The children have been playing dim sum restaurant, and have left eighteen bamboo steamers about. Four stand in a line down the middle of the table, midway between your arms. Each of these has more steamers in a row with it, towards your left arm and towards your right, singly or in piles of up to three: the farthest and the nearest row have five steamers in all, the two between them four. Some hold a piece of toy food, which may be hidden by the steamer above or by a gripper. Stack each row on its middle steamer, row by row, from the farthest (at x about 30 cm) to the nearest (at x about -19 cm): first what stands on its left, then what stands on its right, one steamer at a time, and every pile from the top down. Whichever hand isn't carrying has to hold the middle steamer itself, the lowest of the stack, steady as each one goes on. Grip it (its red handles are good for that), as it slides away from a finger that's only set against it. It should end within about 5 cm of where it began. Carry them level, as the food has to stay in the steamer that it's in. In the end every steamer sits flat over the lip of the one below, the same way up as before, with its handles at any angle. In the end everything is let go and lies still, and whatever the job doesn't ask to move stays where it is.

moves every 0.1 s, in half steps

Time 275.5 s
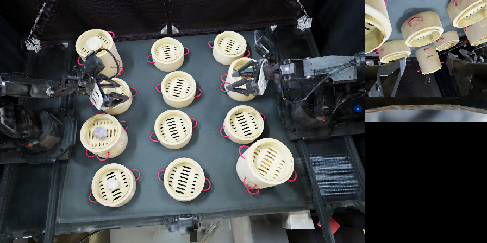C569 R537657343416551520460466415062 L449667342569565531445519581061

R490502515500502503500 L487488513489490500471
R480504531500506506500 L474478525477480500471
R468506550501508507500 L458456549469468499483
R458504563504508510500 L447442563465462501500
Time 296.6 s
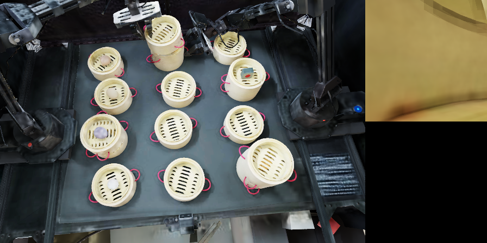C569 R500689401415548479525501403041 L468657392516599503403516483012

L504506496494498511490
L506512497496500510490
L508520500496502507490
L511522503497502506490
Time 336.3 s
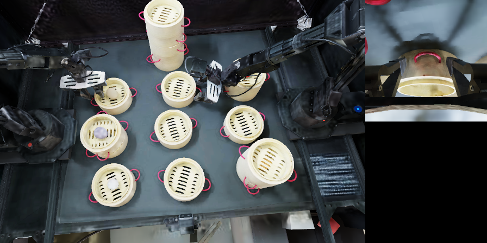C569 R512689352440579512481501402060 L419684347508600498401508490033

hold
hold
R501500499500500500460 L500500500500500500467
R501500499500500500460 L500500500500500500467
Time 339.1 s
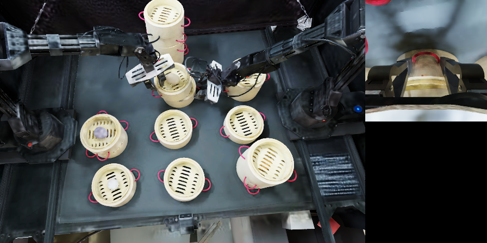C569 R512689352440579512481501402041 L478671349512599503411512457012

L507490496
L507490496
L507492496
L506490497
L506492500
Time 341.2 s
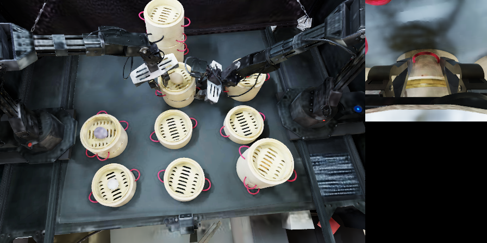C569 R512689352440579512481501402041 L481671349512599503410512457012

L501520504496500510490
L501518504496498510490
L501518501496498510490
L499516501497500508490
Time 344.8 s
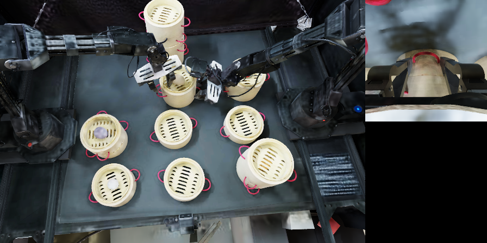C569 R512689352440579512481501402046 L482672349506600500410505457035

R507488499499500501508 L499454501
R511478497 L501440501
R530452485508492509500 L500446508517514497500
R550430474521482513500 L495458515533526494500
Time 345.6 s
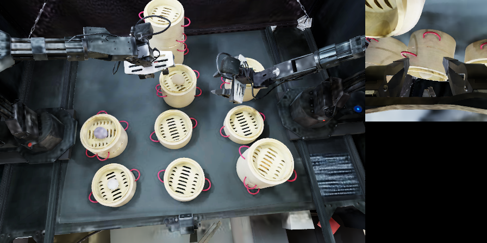C569 R526671349427564526482519404050 L480661356520593531403523495037

R575444525507544530500 L484524529562588495500
R577450531492554527500 L483528525559592498500
R580464537481560518500 L478538521550588499500
R581472541474560511500 L473542524540582498500
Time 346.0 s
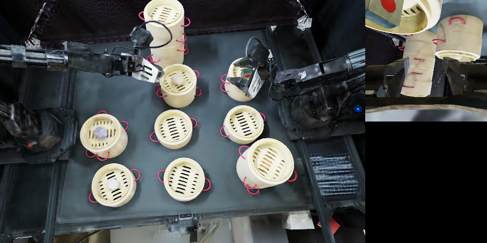C569 R541659355430551551446511416050 L477664361549575543422516560037

R580484540467560501500 L473546518526568492500
R580492540463560494500 L473548509513558485500
R573498532458560482500 L476550501512556483500
R570500527452562477500 L477556494513558485500
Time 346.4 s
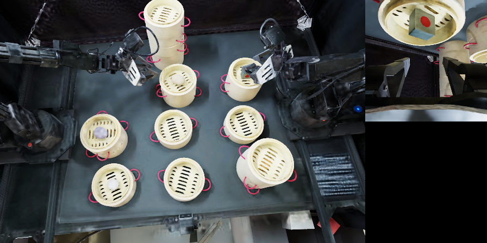C569 R555657361454566559420499440050 L473669364571564530452513587037

R568512515443562472500 L483560486513562487500
R562518507435562471500 L486562480513564487500
R552524497425562475500 L492560472513566490500
R543528487418562479500 L495558466510564490500
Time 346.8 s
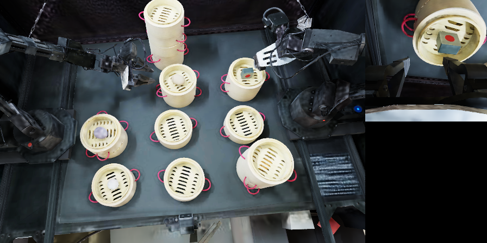C569 R567660361487592537403497475050 L472677362583555506490504599037

R529528481422554486500 L502550465506558492500
R517528481429548493500 L505542468503550492500
R504518487456528498500 L503530477500530494500
R496506496480512500500 L500520486499514499500
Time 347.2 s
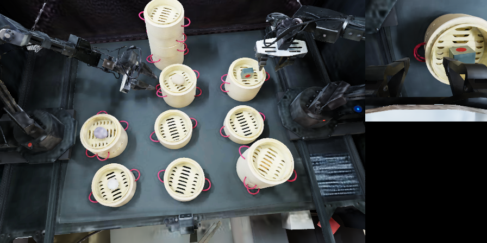C569 R571663359497600504400497501050 L472682358585551486516500599037

R490498501 L499514493
R490498504 L497512494
R491498506 L497512494
R493500504 L499512496
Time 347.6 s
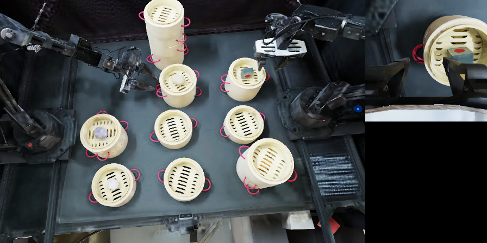C569 R571663358497600503400497501050 L472682358585551485517500598037

R496500504 L499510496
R497500503 L499504499
hold
hold
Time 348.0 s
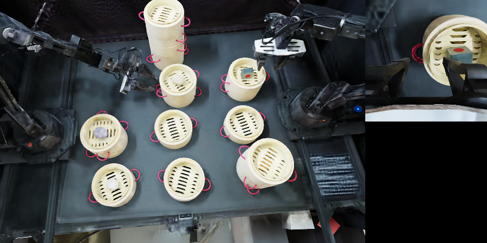C569 R570663359498600502400498501050 L472683358585551485517501598037

hold
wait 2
R497508500500502500482 L503506497499498501524
R499516501500502500482 L507508496499498501524
R500530500500500500490 L514518495499500501513
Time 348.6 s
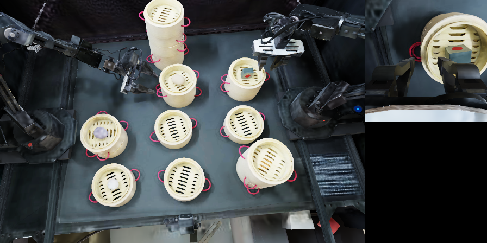C569 R569664360497600503400497501033 L473684358585551486515502599060

R504542496 L524522491
R506542494 L533520488
R506540492 L537518489
R507528493 L527508493
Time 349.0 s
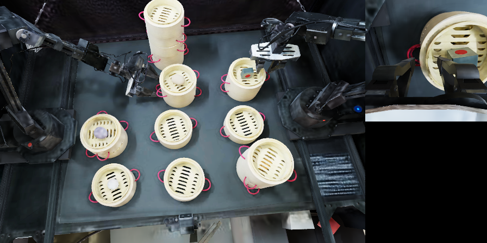C569 R569670360496600504400496502033 L476688357584552485516503599060

R504516493 L517500495
R506510492 L510498496
R506508492 L507498496
R506508492 L509498494
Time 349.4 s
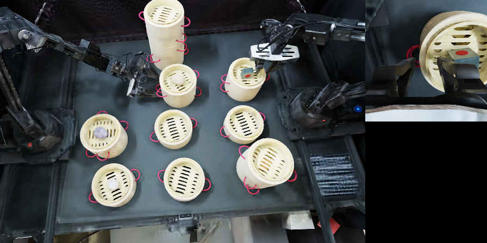C569 R569671360497600504400496502033 L477688357584552485515503599060

R506508492 L509496494
R506504494 L506498497
R503502494
hold
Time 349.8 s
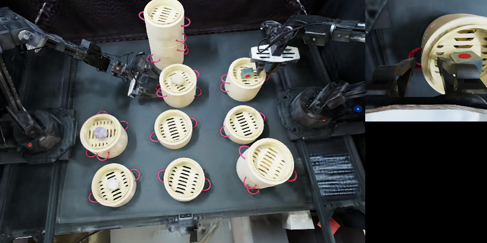C569 R570672359497600503400497501033 L478688357584552485516502599060

hold
hold
hold
R500500500500500500467 L501500499500500500460
R499500501500500500467 L501500499500500500460
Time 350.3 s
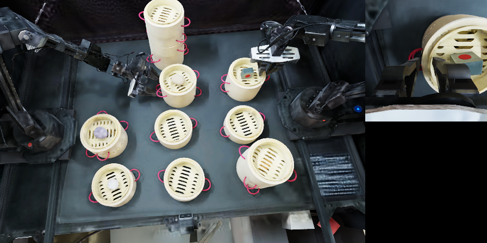C569 R570672359498600503400498501015 L478688357584552485516502599044

R499500501500500500482 L500500500500500500460
R500500500500500500488 L500500500500500500460
R500500500500500500488 L500500500500500500460
R499498501500500500488 L500500500500500500460
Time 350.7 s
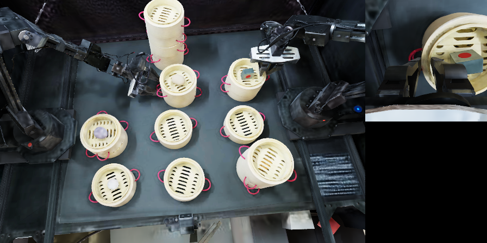C569 R570672359498600503400497501013 L478688357584552485516502599041

R500492500
R500484500
R499466501
R494450506
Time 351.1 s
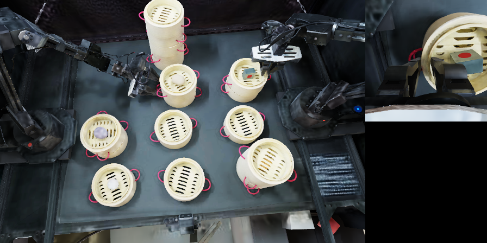C569 R571669358499600501400499501013 L478688357584552485516502599041

R469442505503498503490
R449438502503494503490
R419438497503490503490
R401440495501490501490
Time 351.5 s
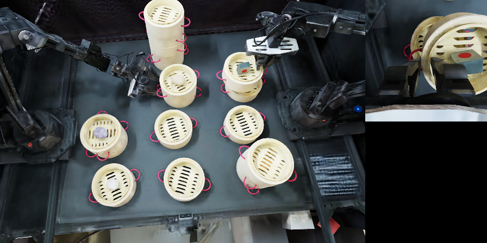C569 R561660357498600502400498498013 L478688357584552485516502599041

R384446492501494501490
R373448489
R366458488
R363462488503500503490
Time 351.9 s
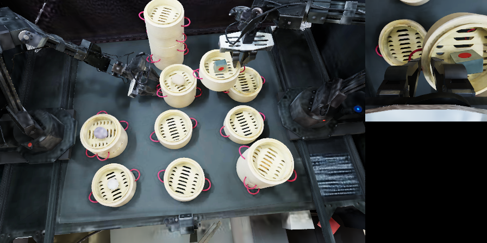C569 R543653355499600501400499497013 L478688357584552485516502599041

R369474488503504503490
R374482488501506504490
R390496492501506507490
R401506495503506511490
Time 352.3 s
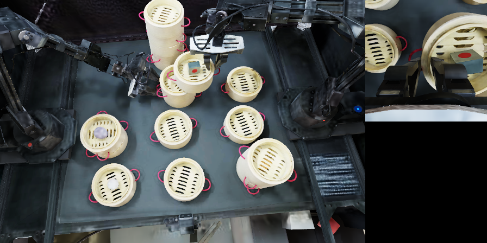C569 R519653352498600501400498500013 L478688357584552485517502599041

R426514502505504514490
R445520506505500517490
R469508508504500513490
R487500507503500506490
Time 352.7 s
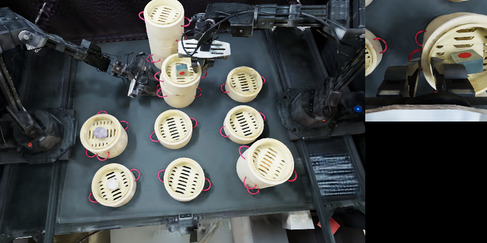C569 R511657352492600503400492501013 L478688357584552485517502599041

R496494504
R499492504
R499490504
R499488504
R499488501
R497488503
R497490503
R499492501
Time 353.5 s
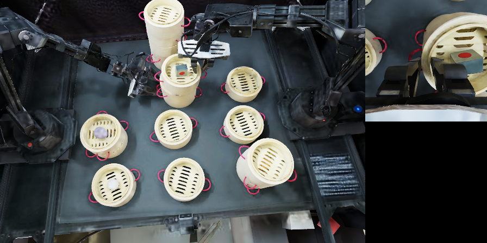C569 R511657353492600503400492501013 L478688357584552485517502599041

R497492500
R499494501
R499496501
R497496500
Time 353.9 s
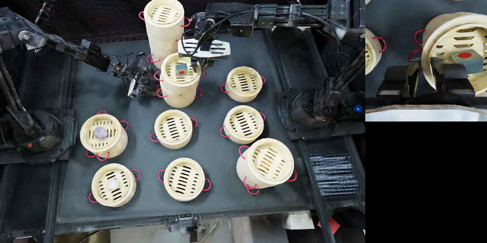C569 R511656353492600504400492501013 L478688357584552485517502599041

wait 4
R496508501
R493518504497500497490
R490522504497500494490
R493526504497502491490
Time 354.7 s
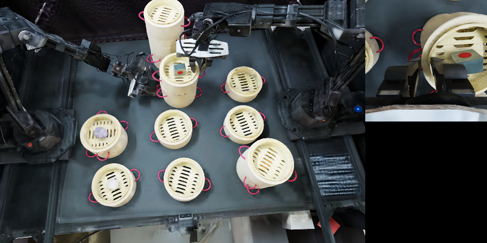C569 R509657353492600503400492501013 L478688357584552485517502599041

R494524503497500491490
R493522504496500490490
R496520504497502489490
R499516504497502489490
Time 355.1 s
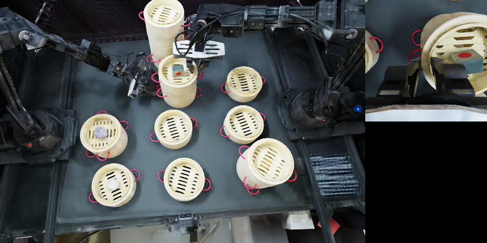C569 R508659353496600502400496501013 L478688357584552485517502599041

R500514503497502491490
R501514501499500493490
R500512503
R501512501
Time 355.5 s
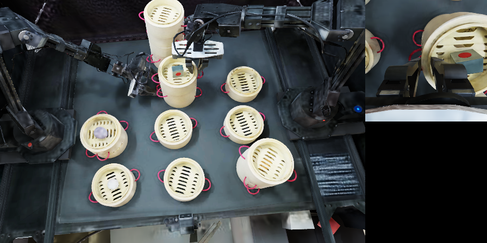C569 R508659353498600502400498501013 L478688357584552485517502599041

R503514500
R501510501
R501506501
R501504501
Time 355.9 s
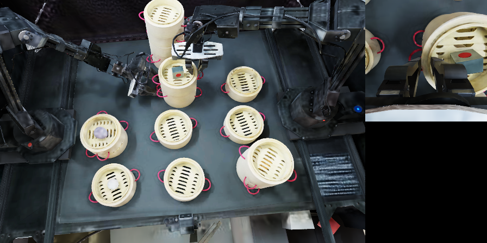C569 R508660353499600502400499501012 L478688357584552485517502599041

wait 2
R501500501500500500520
R501500501500500500520
R501488501500500500515
R500474500
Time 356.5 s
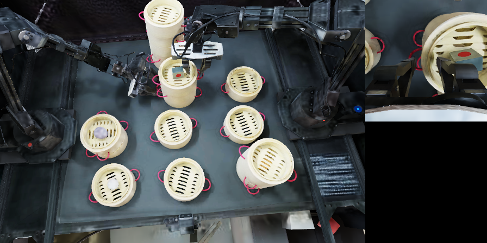C569 R508660353499600502400499501031 L478688357584552485517502599041

R500456500
R500438500
R524444502499500501500
R547452505497498500500
